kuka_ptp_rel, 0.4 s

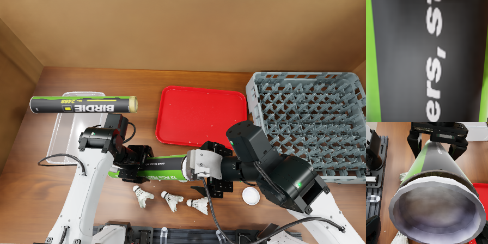R joints 40 77 92 -69 -28 -40, 183 15 344, 8 70 -71, 100 -4 8, 81. L joints -1 81 72 -85 29 -81, 210 160 203, -9 -49 -87, 99 -16 -1, 67. Camera 75 54 891, 41 0 -91, 3 -100 1

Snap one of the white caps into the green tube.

R: PTP_REL {A1 -0.22, A2 -0.13, A3 0.09, A4 0.07, A5 -0.50, A6 -0.44}
R: GRIP(81.7)
L: PTP_REL {A1 -0.26, A2 -0.05, A3 0.03, A4 0.05, A5 -0.40, A6 -0.08}
L: GRIP(26.1)
